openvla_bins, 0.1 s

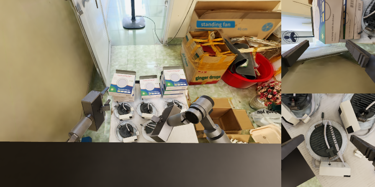R 64 173 700, -34 33 88, 51 -73 46, 92. L -168 8 687, 23 -52 82, -3 84 54, 71. Base. Head 0 57. Camera 740, -1 -54 -84

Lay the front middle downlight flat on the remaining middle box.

129 133 134 127 128 128 255 128 128 128 128 128 128 193 128 128 128 128 128
